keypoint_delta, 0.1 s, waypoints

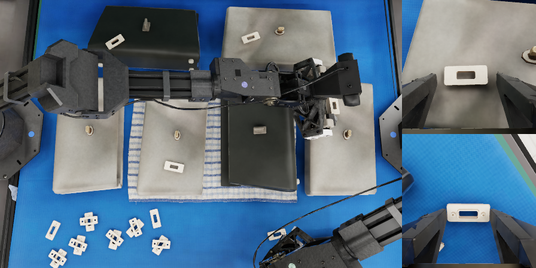R 154 758 -108, 16 98 -8, -61 3 -79, 38. L 269 712 215, 75 66 5, 6 1 -100, 53. Camera 778, -1 98 21, 100 1 0

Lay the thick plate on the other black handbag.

R505441534457509465465492489 L459467499514482507515482498
